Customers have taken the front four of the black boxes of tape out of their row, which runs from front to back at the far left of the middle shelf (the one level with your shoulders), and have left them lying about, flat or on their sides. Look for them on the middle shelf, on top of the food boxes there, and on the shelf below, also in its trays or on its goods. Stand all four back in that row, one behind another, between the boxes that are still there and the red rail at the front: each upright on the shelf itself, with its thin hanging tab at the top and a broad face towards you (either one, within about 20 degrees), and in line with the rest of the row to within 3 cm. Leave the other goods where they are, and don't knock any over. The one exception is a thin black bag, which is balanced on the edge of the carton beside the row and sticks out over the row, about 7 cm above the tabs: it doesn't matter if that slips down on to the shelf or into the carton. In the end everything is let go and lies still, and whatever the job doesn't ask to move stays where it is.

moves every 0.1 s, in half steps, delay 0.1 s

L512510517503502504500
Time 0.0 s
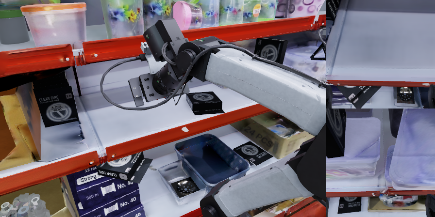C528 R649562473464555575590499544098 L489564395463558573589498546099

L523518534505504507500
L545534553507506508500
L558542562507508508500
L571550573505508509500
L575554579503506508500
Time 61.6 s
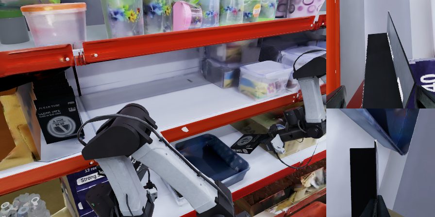C528 R602660469427555541452416527002 L466632393505505600500600495070

hold
hold
L500502500499500497460
L500502500498500499460
L500500500499500502472
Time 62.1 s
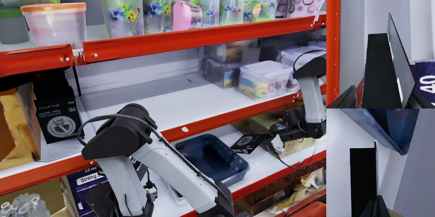C528 R602660469427555541452416527002 L466632393505505600504600495033

L498494499501498507488
L498494499501498503491
L500500500499498497492
L503502499499498497492
hold
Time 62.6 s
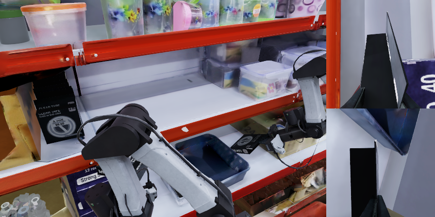C528 R602660469427555541452416527002 L466632393505504600501600496030

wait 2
L497496501
L497494501
L498486499
L498478499
L497478501
L497480501
L497484501
L497484501
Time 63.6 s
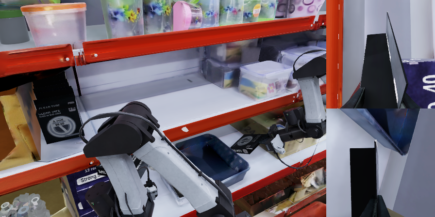C528 R602660469427555541452416527002 L466631393504505600503600495030

L497484501
L498484499
L500488500
L500494500
hold
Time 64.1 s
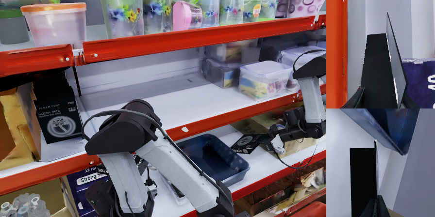C528 R602660469427555541452416527002 L466629393504505600502600495030

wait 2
R507490495500496500499 L496498485500496500490
R514478489499492502499 L491496469500490500490
R518460482499488502499 L484494447500480504490
R515440478502484505499 L478494431500474504490
R507422472504480511499 L481496421500470504490
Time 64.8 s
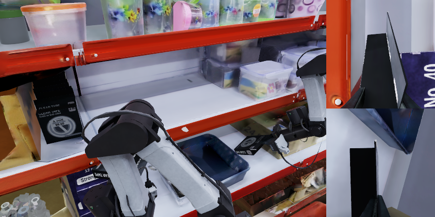C528 R607658466428558537450419530002 L464629386494506600504600495030

R506420465504478511499 L482496415499466506490
R501416449501474512499 L484496412500464504490
R494414439502470514499 L484496410500464504490
R483412431500466518499 L480494410499464502490
R476416423500462518499 L478492409499464502490
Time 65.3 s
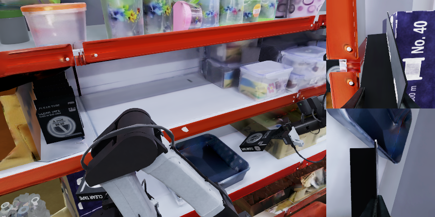C528 R610644456421556526450417526002 L459628367467506594506600496030

R467420412497458519499 L476482412499464502490
R463422404499456520499 L479476416501464498490
R458426392497452521499 L484460434506464487490
R459432388494450521499 L485446450509462478490
R462434387491450522499 L480428468517454470490
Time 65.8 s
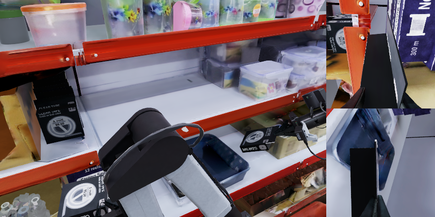C528 R604631440412548504453413516002 L456621352446506584509600498030

R465434387489450522499 L472418475521446466490
R464428388488452521499 L457420479531436464490
R464424393487452522499 L447420481535428466490
R456410409489456526499 L445434489539424470490
R451398422490460529499 L446438491537422480490
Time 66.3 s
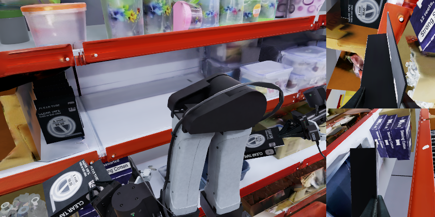C528 R598620420410537475460408507002 L452602353423507564522596516030

R442382442496466531499 L449452495536422486490
R438374454497470534499 L454462493535422488490
R434374467499474533499 L461472489529420490490
R429380476498478530499 L465474485527420491490
R422394490498484526499 L464470482522416495490
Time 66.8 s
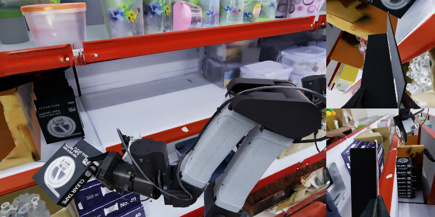C528 R585599413410518460481402500002 L449597363408508538523589538030

R418404499499488524499 L461458483521416499490
R412418515501494521499 L463450493519412503490
R408426524502498519499 L469458500516410499490
R403438534503504517499 L480460519516408499490
R396446542504508515499 L491452531517408502490
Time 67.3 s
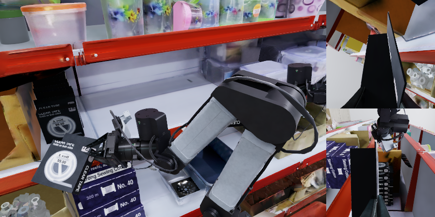C528 R567586418410506457495400497002 L444593373401512500511587549030

R395454551505512513499 L500436554525414512490
R395456555505514513499 L504422569532422520490
R399458555506514514499 L497416574545436527490
R400458553506514514499 L488416574558448536490
R407458548506512514499 L475426559568460538490
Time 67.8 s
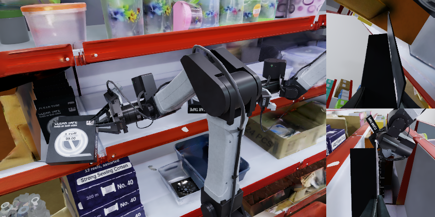C528 R547582430407502463500400494002 L443581393406513467492581557030

R413458544506512514499 L469444549570470535490
R424460536507510512499 L470466534565478530490
R431460531505508512499 L470478525561484526490
R452466516505506509499 L472492515551486519490
R471472505504504506499 L472500515546490516490
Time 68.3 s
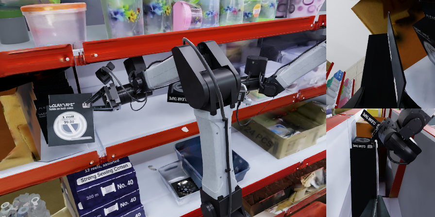C528 R533579439405497468506401490002 L438574401408515464477555581030

R484476496 L470506512545490513490
R485478495 L468510506539490511490
R487478496502502505499 L468510502540490509490
R487476496502502505499 L470512503538492508490
R489480495 L470514501538492508490
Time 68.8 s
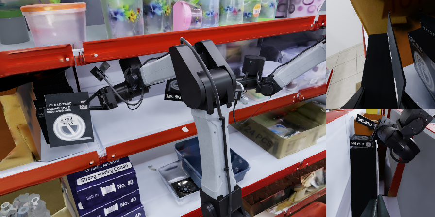C528 R532578439405497469507401490002 L435576402408521467475531592030

R494488495 L472514502537492507490
R496496498 L472514497535490506490
L473514496533490505490
L478508496521490506490
L481502497513490506490
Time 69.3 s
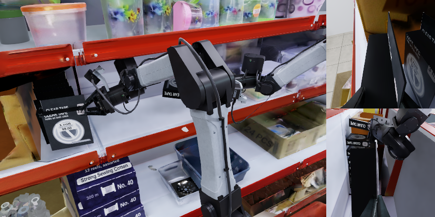C528 R531576439405495469508401489002 L433579402408528471473511596030

L486500497504492504490
L487500496502492505490
L487498496500492504490
L487498496498490504490
L487498496498492504490
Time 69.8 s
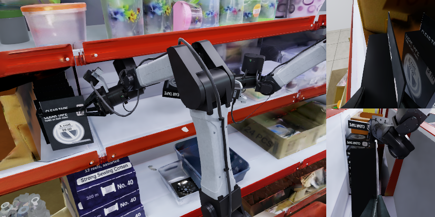C528 R531576439405495469508401489002 L432579402408528472473507596030

L492498494498492504490
L496496494498494504490
L497494496
L498496499
hold
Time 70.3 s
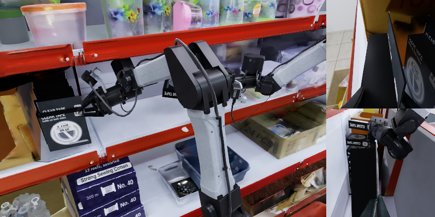C528 R531576439405496469508401489002 L431579401409527468469508595030

hold
hold
hold
L492502507
L481504515
L472506520
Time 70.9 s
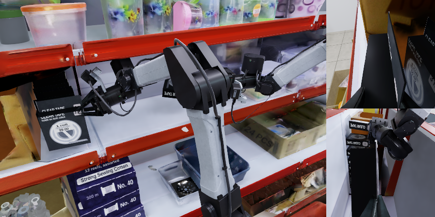C528 R531576439405496469508401489002 L430579402409526468469507595030

L471508523
L474512521
L480516519
L488522512
L494526508
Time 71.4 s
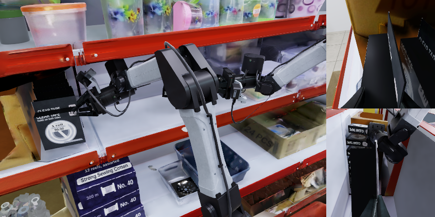C528 R531576439405496469508401489002 L425582405409526467467507594030

L497528505
L501536503496506496490
L504538500494506495490
L506540496491504491490
L506534496491504491490
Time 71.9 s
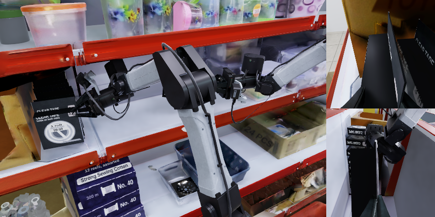C528 R531576439405496469508401489002 L424583406409524468467503594030

L505530498491504491490
L505528498491504491490
L505528498493504492490
L505528498493504492490
L504520500494504495490
L502514501496504496490
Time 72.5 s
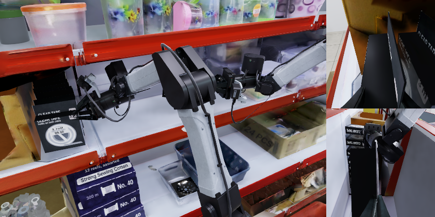C528 R531576439405496469508401489002 L424585406409525467468506595030

L502514501496504496490
L503514499497502496490
L503514499
L503514499
L502512501
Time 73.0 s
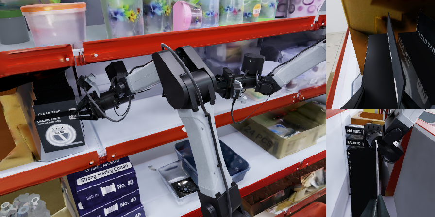C528 R531576439405496469508401489002 L424585406409525468468506595030

L502514501
L502512501
L502512501
L502512501
L502512501
L502512501
L502512501
L502512501
L502510501497502496521
L502508501497502496521
L504498506501504498514
L505474509506502505500
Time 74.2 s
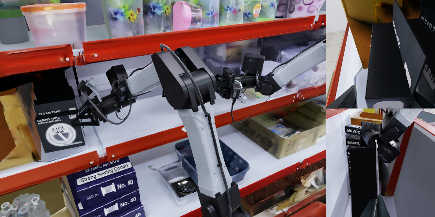C528 R531576439405496469508401489002 L425589405409528468470511595050

L516468512508504506500
L525460517507506508500
L533452519509506509500
L539438524513508511500
L544428524515510514500
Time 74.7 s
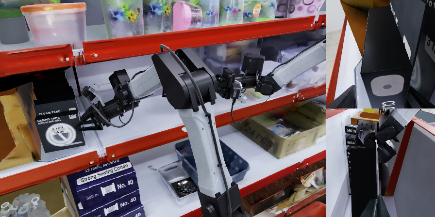C528 R531576439405496469508401489002 L429594406409530470475517595050

L542426523517508515500
L529430519517506515500
L515434514517502515500
L507436508516500512500
L506436510516498512500
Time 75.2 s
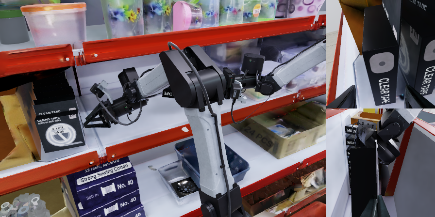C528 R531576439405496469508401489002 L434592408408530474479516596050

L506436510516498512500
L504432511517500515500
L502436510517498515500
L499450506513498511500
L498472504505498507500
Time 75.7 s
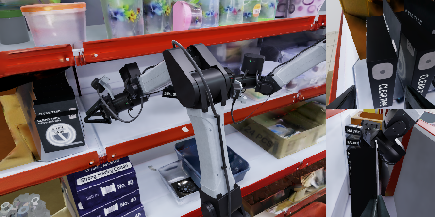C528 R531576439405496469508401489002 L434586409407528477479510597050

L499490502
hold
hold
hold
hold
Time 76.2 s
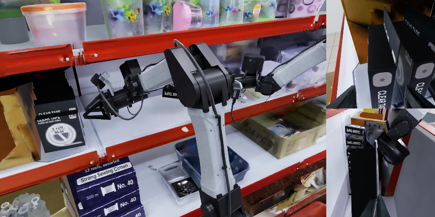C528 R531576439405496469508401489002 L434584409406526476478508597050

hold
hold
L508492506496508504540
L516482512490516511540
L538488510474526512519
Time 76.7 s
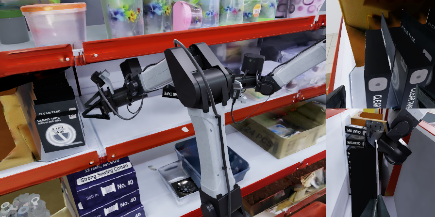C528 R531576439405496469508401489002 L434580411404521480480501598090

L552500503457532510500
L564508505443540512500
L570512508435544515500
L576516513428550520500
L578520518424552523500
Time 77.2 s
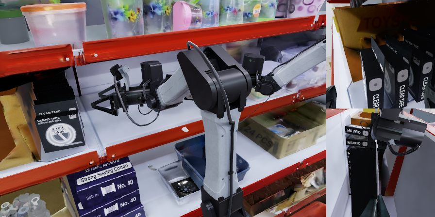C528 R531576439405496469508401489002 L447574412400501499499512599090

L579522521422554526500
L581520527426554533500
L582518529430556537500
L583520535431556540500
L587522536435556541500
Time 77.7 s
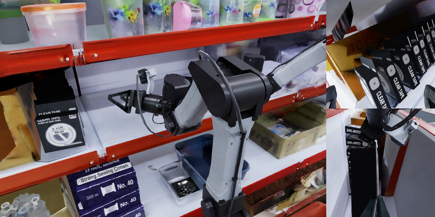C528 R531576439405496469508401489002 L462573413406485530520547586090

L590518538438558543500
L593520537441558547500
L597520534447558549500
L600526536448558550500
L603532535448560550500
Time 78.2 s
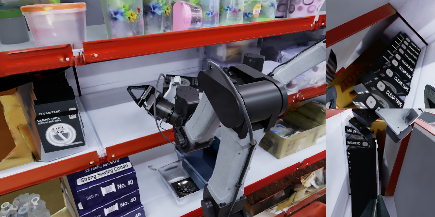C528 R531576439405496469508401489002 L477572416426476563526576559090

L606532534451560549500
L607534531453560550500
L608542529455558551500
L607546526456558552500
L604548525457556550500
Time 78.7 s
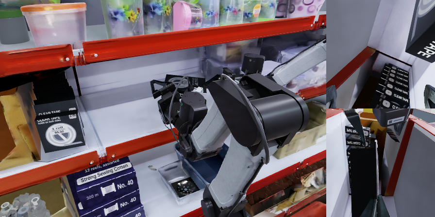C528 R531576439405496469508401489002 L494573421457477587514594532090

L601548521461554548500
L590540516470550543500
L582536514474544539500
L565530521480536530500
L552518530487528522500
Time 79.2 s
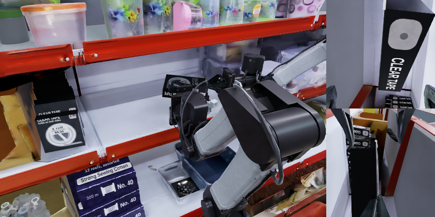C528 R531576439405496469508401489002 L507577424485486598494599513090

L533516550489520513500
L521524566488516505500
L514528549490510502500
L510522525493508501500
L509516509496506500500
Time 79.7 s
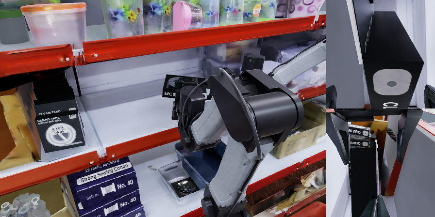C528 R531576439405496469508401489002 L511578433493489599489599510090

L507514508496506498500
L507516508496506498500
L507518508495506497500
L506514505495506497500
L507506504
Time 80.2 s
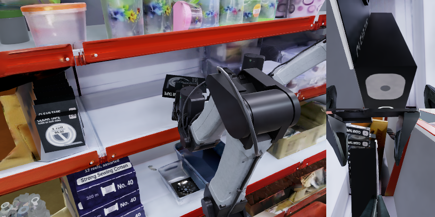C528 R531576439405496469508401489002 L511579433494490599489599510090

L505506503
L502508501
L500508500
L500504500
L498504499
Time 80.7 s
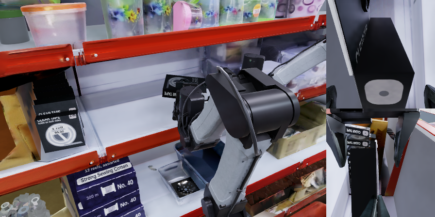C528 R531576439405496469508401489002 L512579434496491599490599509090

hold
hold
hold
L494502504502500501460
L490502506504500500460
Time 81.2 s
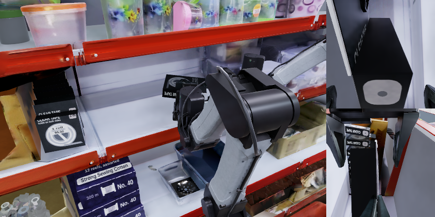C528 R531576439405496469508401489002 L512580434496491600491599508070

L495500506504502500460
L495494502504500500471
L494490499504500500482
L494494499502498501493
R501496498 L494494499502498501495
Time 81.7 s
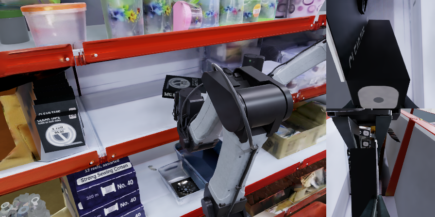C528 R531577439405496470508401489002 L512580435497490599491599510027

R501496498 L494494499502498501495
L494494499502498501495
R501496498 L494494499502498501505
L494494499
L494494499
L496494500
L496496500
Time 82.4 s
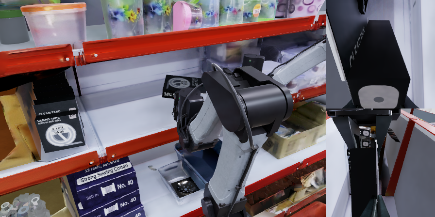C528 R531577439405496469508401489002 L512580435498490599492599510027

L496496500
L496496500
L496496500
L496496500
L496496500
L497496501
L497498501
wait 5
R508498502500500500540
R514498503500498500540
R534500508500498500540 L501498498
R550508516500500500530 L506500496501502498500
R557518519497500496520 L497496487506496492500
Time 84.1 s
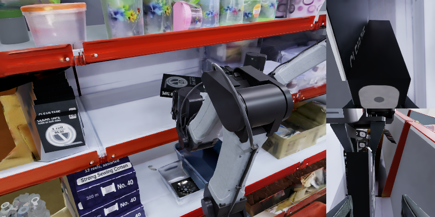C528 R534574437406494468511401488064 L510579435494489599491599511027

R556524527496502494506 L490492479510488485500
R545524522496502494500 L477498462515478470500
R537522516498502495500 L467506446517470457500
R532520511 L459510429521462448500
R532520511 L455506420528456443500
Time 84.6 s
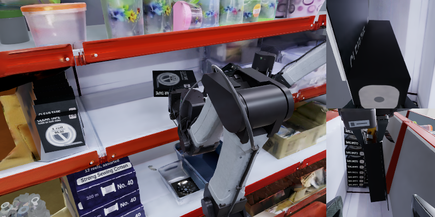C528 R542574440405494468510401488070 L502575428473478594500597523027

R533520514 L454506413534454441500
R533520514 L450512408534452441500
R533520514 L450516406536450442500
R534520512 L452516403537450443500
R534520512 L454522404539450443500
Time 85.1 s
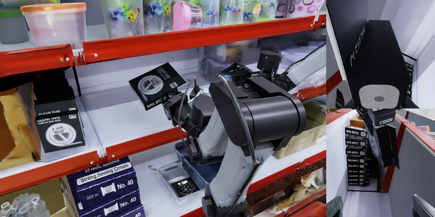C528 R547574440405494468510401488070 L492572413436472571517585549028

R534520512496500496500 L454528404539450443500
R533520514496500496500 L452536412540452446500
R536522513496502496500 L450536415544454448500
R537522511496502494500 L443534425546454452500
R535522511496502494500 L437520433554454458500
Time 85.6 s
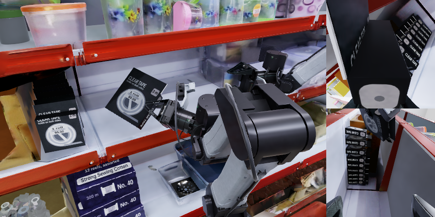C528 R552574441405494468511401488070 L481576396408485536518565574028

R534520512496502496500 L423508444564452465500
R534524512496502496500 L416508454567454468500
R536526513495502493500 L403518470567454473500
R537524511495502493500 L398520481571456477500
R537520511496502496500 L393520491571458484500
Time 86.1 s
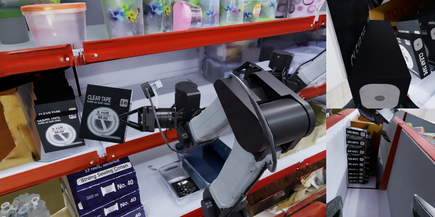C528 R558574442405493468511401487070 L461579387400501494494538592028

R535524511496502496500 L391520495572458489500
R532526511495502493500 L399516501567464495500
R530524511495502493500 L408514506563468500500
R522522511496502494500 L427512517549480504500
R515526510495502493500 L440512526538488505500
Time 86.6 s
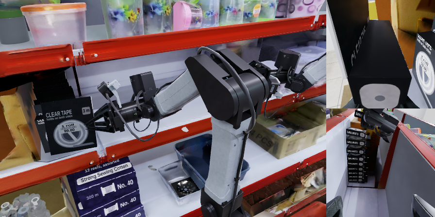C528 R563573442406493468512402487070 L439581386406513468469508595028

R511528510495502493500 L456520534523496503500
R508528511495502493500 L465528539512500499500
R508528511495504493500 L474536534505504498500
R508528511495504493500 L481540529
R506524510494502495500 L490544520
